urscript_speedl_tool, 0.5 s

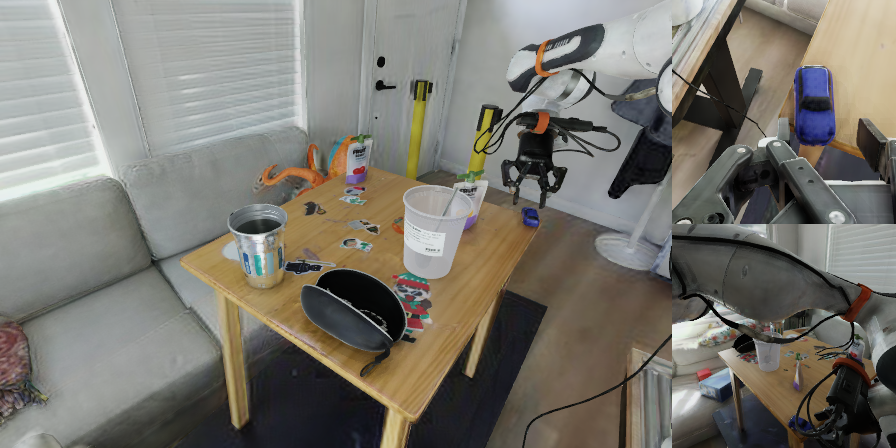R 453 414 777, -21 69 -69, -96 -1 29, 54. Camera 441, 1 53 85, 100 -1 0

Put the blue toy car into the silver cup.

speedl(in_tool([-0.001, -0.001, 0.001, 0.00, 0.00, 0.00]), a=5)
rq_move(100)
